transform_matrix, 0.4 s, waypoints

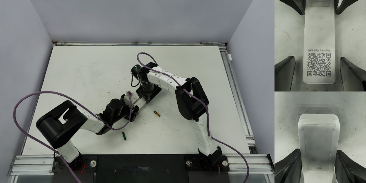R 332 -28 28, 11 -12 -99, -71 -70 1, 36. L 277 32 32, 63 -64 -44, -71 -70 0, 57. Camera -159 13 945, 51 0 -86, -1 -100 -1
right matrix: 0.694 -0.712 0.108 0.332 -0.701 -0.702 -0.123 -0.028 0.164 0.010 -0.986 0.028; gripper: 0.036
left matrix: 0.310 -0.711 0.631 0.277 -0.310 -0.703 -0.640 0.032 0.899 0.003 -0.438 0.032; gripper: 0.057

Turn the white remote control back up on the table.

right matrix: 0.694 -0.712 0.108 0.332 -0.701 -0.702 -0.122 -0.028 0.163 0.009 -0.987 0.028; gripper: 0.000
left matrix: 0.302 -0.711 0.635 0.277 -0.301 -0.703 -0.644 0.031 0.904 0.003 -0.426 0.032; gripper: 0.056
